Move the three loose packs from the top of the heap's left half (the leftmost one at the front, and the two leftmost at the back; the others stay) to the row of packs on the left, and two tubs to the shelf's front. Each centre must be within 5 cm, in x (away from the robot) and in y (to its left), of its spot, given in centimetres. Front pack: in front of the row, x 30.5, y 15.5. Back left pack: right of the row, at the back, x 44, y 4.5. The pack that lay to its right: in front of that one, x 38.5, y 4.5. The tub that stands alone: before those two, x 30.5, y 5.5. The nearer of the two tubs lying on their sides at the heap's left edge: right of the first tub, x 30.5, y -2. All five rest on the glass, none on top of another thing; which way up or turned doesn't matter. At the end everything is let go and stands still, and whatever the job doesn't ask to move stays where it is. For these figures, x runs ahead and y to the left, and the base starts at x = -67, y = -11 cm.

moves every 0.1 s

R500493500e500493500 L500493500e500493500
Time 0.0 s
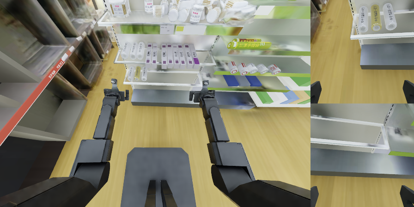C560 R574629349510553584599487497099e579607231 L437630350490554583599513504099e433606233

R501487499e501485500 L498488499e499486499
R501480499e501479500 L498481499e499479499
R501474499e501473500 L498475499e499473499
R500470500e501468500 L498471499e499469499
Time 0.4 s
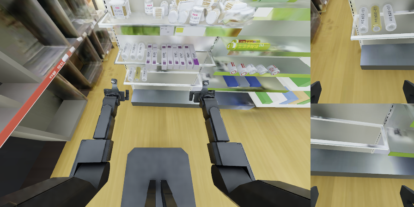C560 R578627348511553584599487495099e580604230 L441627352491554583599513502099e435603234

R500465500e500465500 L499467499e500465499
R500462500e500461500 L499462499e500461499
R501457501e500457499 L500458500e501457499
R501457500e500453499 L499458500e500453499
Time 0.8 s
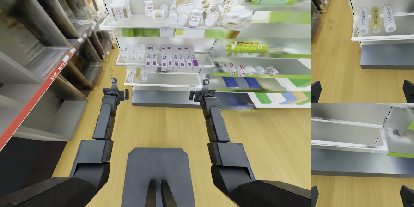C560 R574628348511554584599487496099e578607231 L437628350490555583599513503099e432606233

R502457501e500449499 L499459500e501449499
R501457501e499445499 L497459500e501445499
R501458501e497442499 L497458501e502442498
R500456502e496438499 L497458500e503438498
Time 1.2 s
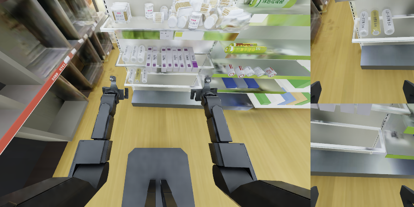C560 R576623344511554583599487495099e580606227 L439623346491556582599513503099e432605230

R500456502e495434499 L498457501e504434498
R501462503e494438499 L498463502e505438498
R501468503e493441498 L498471502e506441498
R501473501e493442498 L498474502e507442498
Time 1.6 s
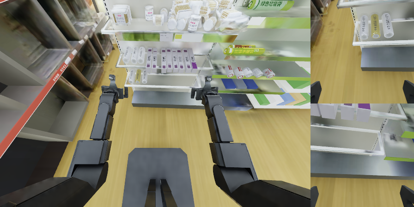C560 R575622349511553584599487496099e580606232 L438622350490555583599513503099e431606234

R501476501e493445498 L497478501e507445498
R501479501e493448498 L497481500e507448498
R502483500e493451498 L497484500e507451498
R501485499e493454498 L498486499e507454498
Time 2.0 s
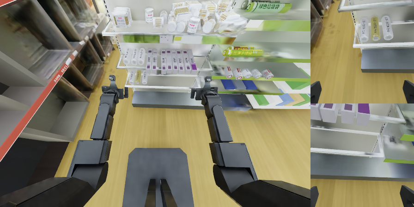C560 R575621349510552585599487496099e581605231 L439621350490554584599513503099e432605233

R501485499e494457498 L498486499e506457498
R501485499e494460498 L497487498e506460498
R500484499e494463499 L498486499e505463498
R499483499e494466499 L499484499e506466498
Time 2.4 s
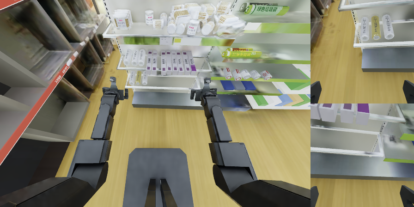C560 R576627348512553584599487495099e580608231 L439628352491554583599514502099e431607235

R499483500e495468499 L500483500e506469499
R500483500e497471499 L501483500e505472499
R500483500e498474499 L501484500e503474499
R500482500e498477500 L500483500e502477499
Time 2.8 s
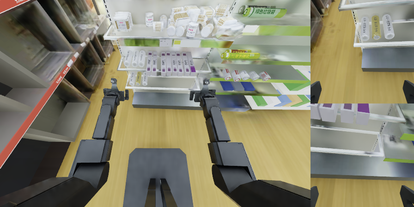C560 R576628346511553584599487495099e579606228 L438629348491555583599514502099e432606231

R499483500e499479500 L501483500e501479500
R500484500e499482500 L501484500e501482500
R499487500e499485500 L501487500e501485500
R500490500e499488500 L501490500e501488500
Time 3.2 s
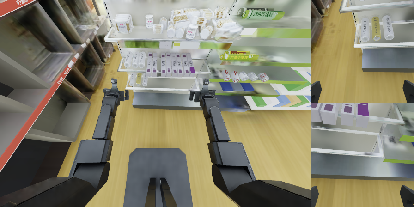C560 R575624348511553584599487495099e578603231 L437625351491555583599514502099e431602234

R500493500 L500493500
R500495501 L501494501
R500497501 L501496502
R500497501 L501496501
R500498500 L501496501
R500498500 L501497501
R500498500 L501496501
L501497501
L501497501
L500497500
L500498500
L500497500
L500497501
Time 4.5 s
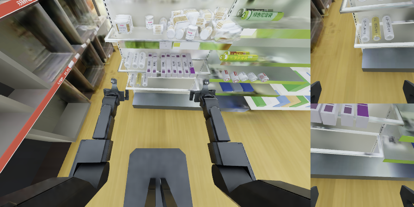C560 R575625348511553584599487495099e578603230 L437625351491555583599514502099e431602234

L500498500
R497491497501499500500 L500491497501501500500
R495485494503498501500 L500484494502501499500
R491471489505496502500 L500470488505502498500
R490463485506495503500 L499464481506503498500
